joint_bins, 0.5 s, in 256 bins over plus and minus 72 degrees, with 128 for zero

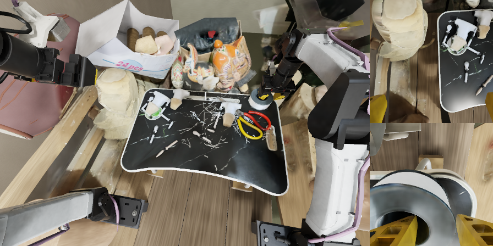R joints 5 145 132 -77 0 4, 484 -241 37, -1 0 -100, 1 -100 0, 37. L joints 12 77 99 -84 5 12, 274 324 314, 46 1 -89, -1 -100 -1, 94. Camera 55 -1 554, 46 14 -88, 15 -98 -8

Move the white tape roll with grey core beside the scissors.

128 122 139 116 128 128 211 128 128 128 128 128 128 255
